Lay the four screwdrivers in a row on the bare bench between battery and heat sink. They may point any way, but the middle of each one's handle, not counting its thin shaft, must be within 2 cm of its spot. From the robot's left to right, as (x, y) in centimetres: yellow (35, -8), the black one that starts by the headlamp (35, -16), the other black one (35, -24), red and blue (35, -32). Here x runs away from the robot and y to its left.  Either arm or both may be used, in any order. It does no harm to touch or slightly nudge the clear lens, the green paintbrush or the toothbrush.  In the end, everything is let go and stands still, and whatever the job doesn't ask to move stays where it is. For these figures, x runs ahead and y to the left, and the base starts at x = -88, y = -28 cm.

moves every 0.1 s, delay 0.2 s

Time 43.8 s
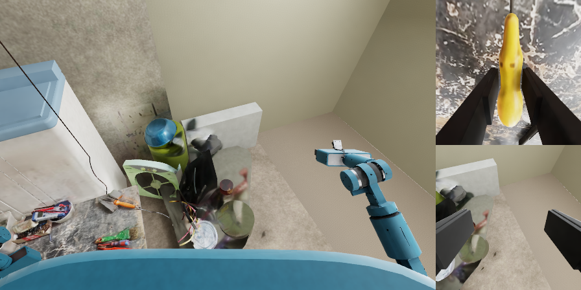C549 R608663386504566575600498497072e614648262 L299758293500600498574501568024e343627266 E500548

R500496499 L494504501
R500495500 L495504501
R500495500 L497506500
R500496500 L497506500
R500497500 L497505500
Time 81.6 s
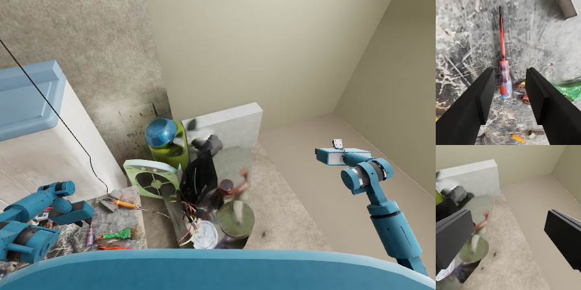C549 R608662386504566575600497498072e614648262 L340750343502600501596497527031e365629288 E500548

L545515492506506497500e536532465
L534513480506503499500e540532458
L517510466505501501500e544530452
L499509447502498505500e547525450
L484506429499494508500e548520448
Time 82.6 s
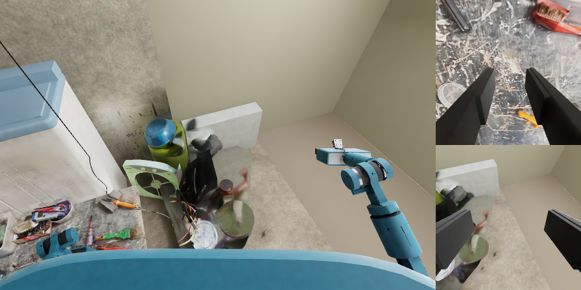C549 R608662386504566575600497498072e614648262 L348758297490599505597509524031e405652246 E500548

L490492453494497504500e514498486
L498497482498498502500e506499494
L500500496
hold
hold
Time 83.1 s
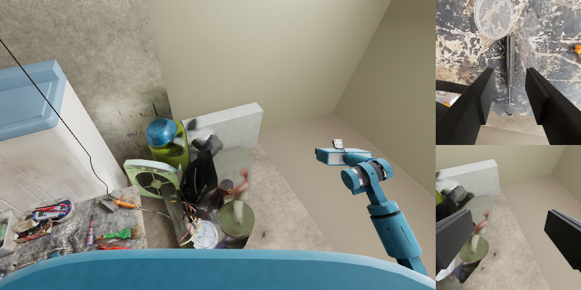C549 R608662386504566575600497498072e614648262 L342754270481598493593520530031e415652236 E500548

hold
L498505500500500500493
L497510500500500500493
L498511499
L498511499
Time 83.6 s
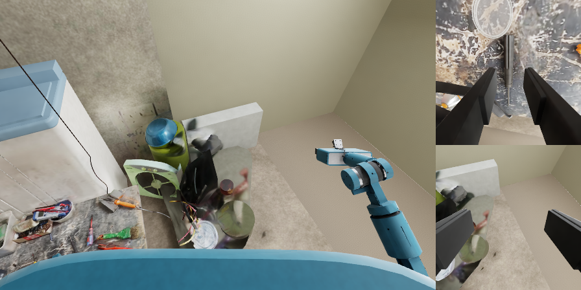C549 R608662386504566575600497498072e614648262 L342756269481598493593520530027e414652236 E500548

L498510500
L498508500
L498507500e489501496
L498506500e489501495
L498506499
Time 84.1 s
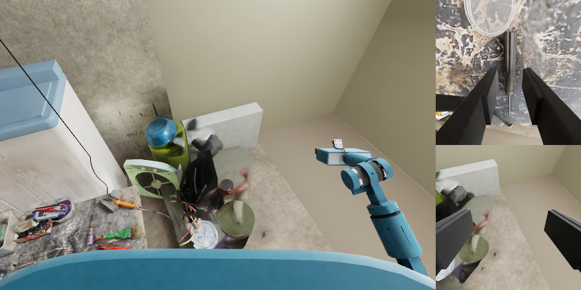C549 R608662386504566575600497498072e614648262 L341761269481598493593520531025e411652236 E500548

L499505499
L499505499
L499505500
L499504500
L499503500
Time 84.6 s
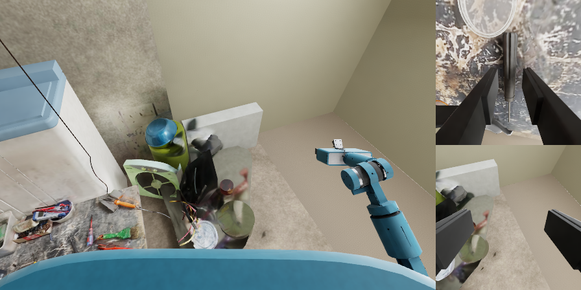C549 R608662386504566575600497498072e614648262 L340764269481598493593520530025e408653235 E500548

L499503500
L500503500
L500502500e493500497
L499502500e493500496
L498502498
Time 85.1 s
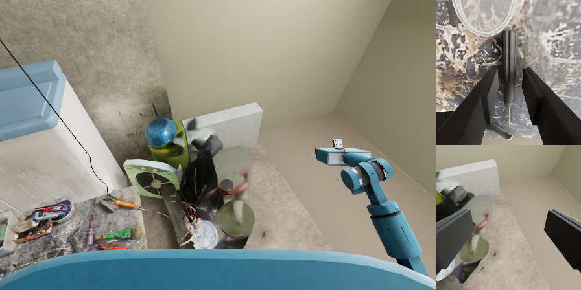C549 R608662386504566575600497498072e614648262 L340766269481598493593520531025e407653236 E500548

L499502499
L500502500
L500502500
L500502500
L499502500
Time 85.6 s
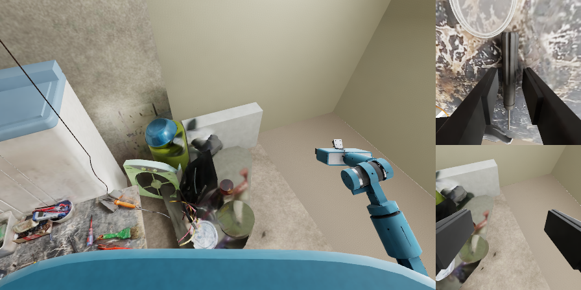C549 R608662386504566575600497498072e614648262 L339767269481598493593520531025e405653235 E500548

L499502500
L499502500
L500502500
hold
Le495500499
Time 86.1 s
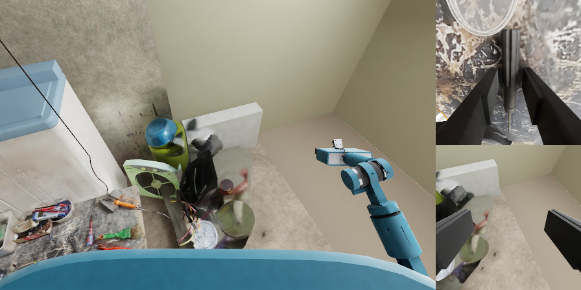C549 R608662386504566575600497498072e614648262 L339768268481598493593520530025e405653235 E500548

Le495500498
hold
hold
hold
L500500500499500499475
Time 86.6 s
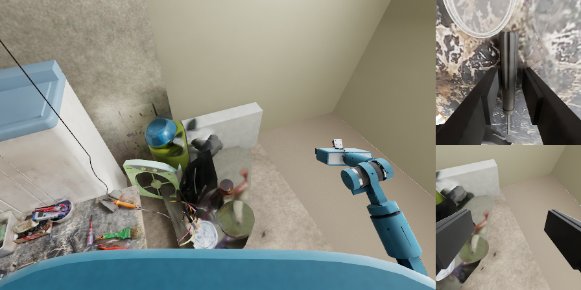C549 R608662386504566575600497498072e614648262 L339768269481598493593520530025e404653235 E500548

L500500500499500499475
L499500500500500500486
L500500500500500500486
L500500500500500500486
L500494501
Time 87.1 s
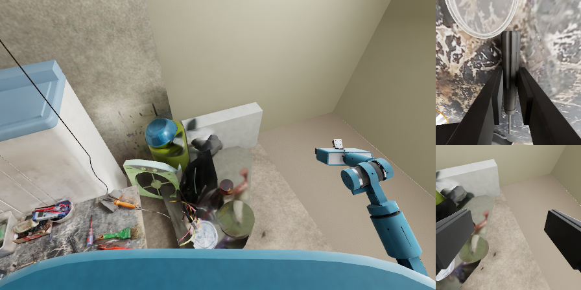C549 R608662386504566575600497498072e614648262 L339768269481598493593520530015e403653235 E500548

L500488500
L497486502
L497488504
L496488506
L497493504
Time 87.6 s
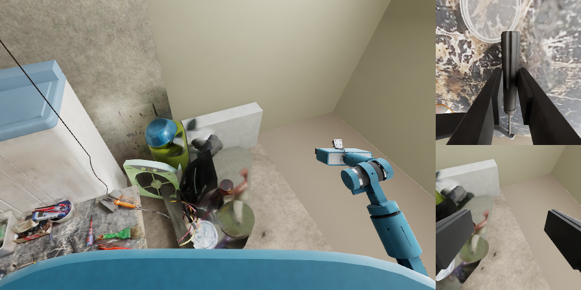C549 R608662386504566575600497498072e614648262 L338764270481598493593520530015e404653234 E500548

L499498501
hold
hold
L497497505
L493494509
L493493511
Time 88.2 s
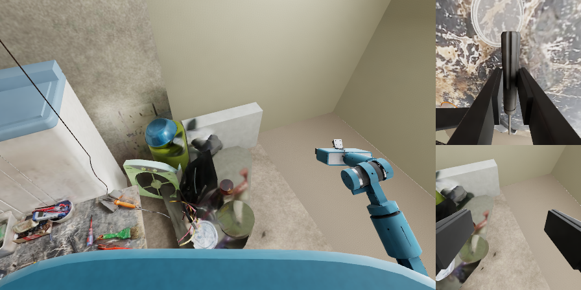C549 R608662386504566575600497498072e614648262 L337761271481598493593520530015e404653234 E500548

L492496511501496501490
L491499511500493500490
L491499511500493500490
L490499513500493500490
L492500511500493500490
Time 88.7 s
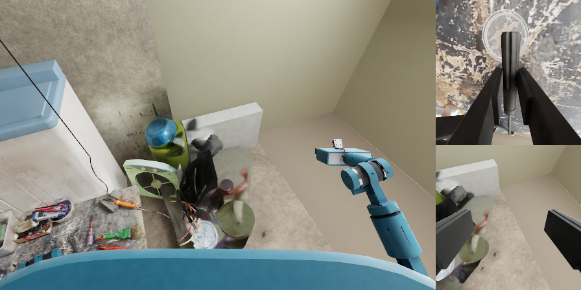C549 R608662386504566575600497498072e614648262 L334760276482598492591520536015e401653240 E500548

L491499512500493500490
L491499511500493500490
L490499512501493500490
L491500512500492500490
L491499511500493500490
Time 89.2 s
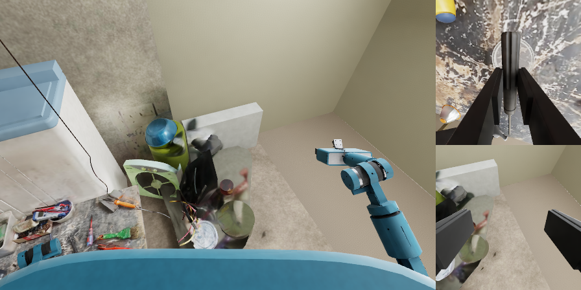C549 R608662386504566575600497498072e614648262 L329759282483598489585520548015e396651248 E500548

L491499512500493500490
L491499511500492500490
L490499512500493500490
L490499512500493500490
L491499512500493500490
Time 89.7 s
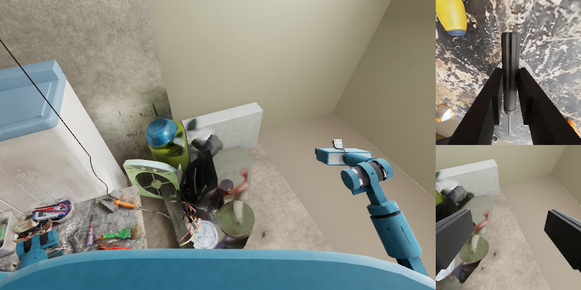C549 R608662386504566575600497498072e614648262 L325759287485598486578520560015e389649257 E500548

L491499511500493501490
L491499511500493501490
L491499512500493500490
L490499512500493500490
L490499512501493500490
